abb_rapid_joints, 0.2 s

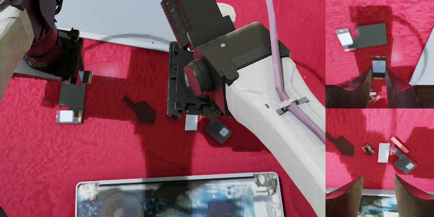R joints 26 117 96 -49 2 27, 395 -20 73, 32 11 -94, -1 -99 -12, 46. L joints -5 127 111 -68 -8 -87, 452 171 67, 12 12 -99, 99 -13 10, 20. Camera 158 12 702, 35 2 -94, 1 -100 -2
T_ROB_R: MoveAbsJ [25.7,117.2,96.0,-49.4,2.4,27.2], vmax, fine, tool0;
T_ROB_R: g_MoveTo 45.8;
T_ROB_L: MoveAbsJ [-4.7,127.0,110.8,-67.8,-7.6,-87.0], vmax, fine, tool0;
T_ROB_L: g_MoveTo 20.2;

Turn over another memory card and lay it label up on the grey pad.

T_ROB_R: MoveAbsJ [27.2,124.4,103.1,-54.8,7.3,31.0], vmax, fine, tool0;
T_ROB_R: g_MoveTo 44.7;
T_ROB_L: MoveAbsJ [-6.6,134.4,122.4,-76.0,-20.2,-94.9], vmax, fine, tool0;
T_ROB_L: g_MoveTo 8.3;
